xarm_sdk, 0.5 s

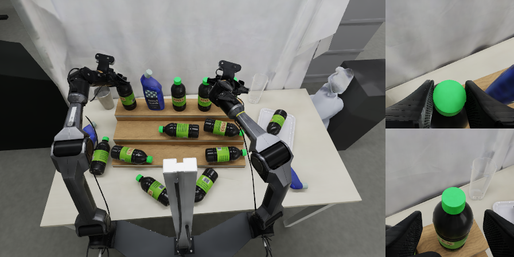R 486 -222 336, 75 -37 -55, -44 -90 1, 61. L 559 240 317, 68 -32 -66, -43 -90 -1, 30. Camera -159 -22 976, 56 -4 -83, -6 -100 0
right.set_servo_cartesian([486.1, -221.7, 336.2, 179.5, -56.7, -25.5])
right.set_gripper_position(525)
left.set_servo_cartesian([559.0, 240.2, 317.0, -179.5, -48.7, -25.6])
left.set_gripper_position(256)

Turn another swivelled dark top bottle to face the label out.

right.set_gripper_position(530)
left.set_servo_cartesian([562.8, 248.0, 348.4, -179.5, -53.2, -13.3])
left.set_gripper_position(15)
